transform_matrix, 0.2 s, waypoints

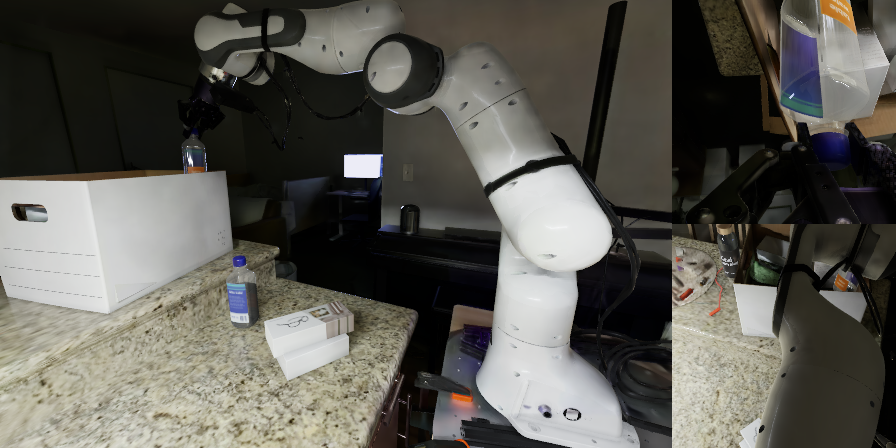R 844 -23 481, 62 6 -78, 1 100 8, 30. Camera 109 525 407, 44 -87 -24, -89 -45 -2
matrix: -0.783 0.007 0.623 0.844 0.053 0.997 0.055 -0.023 -0.620 0.077 -0.781 0.481; gripper: 0.030

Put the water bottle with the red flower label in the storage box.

matrix: -0.766 0.033 0.642 0.855 0.070 0.997 0.033 -0.027 -0.639 0.071 -0.766 0.456; gripper: 0.054
